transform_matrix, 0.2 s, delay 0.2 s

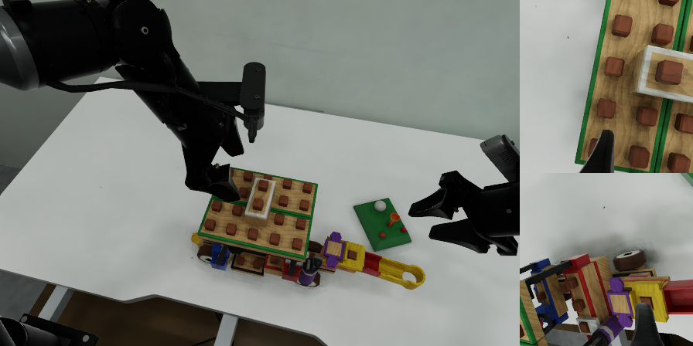R 282 -221 216, 19 54 -82, -27 -78 -57, 45. L 263 67 284, 1 -39 -92, -98 -18 7, 73. Camera 21 -22 643, 56 12 -82, 21 -98 0
right matrix: 0.945 -0.269 0.189 0.282 -0.328 -0.776 0.538 -0.221 0.002 -0.570 -0.821 0.216; gripper: 0.045
left matrix: 0.192 -0.981 0.010 0.263 -0.904 -0.181 -0.387 0.067 0.381 0.066 -0.922 0.284; gripper: 0.073

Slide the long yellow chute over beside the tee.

right matrix: 0.790 -0.580 0.201 0.271 -0.603 -0.671 0.432 -0.211 -0.116 -0.462 -0.879 0.205; gripper: 0.046
left matrix: 0.516 -0.857 0.019 0.271 -0.765 -0.470 -0.440 0.106 0.385 0.212 -0.898 0.285
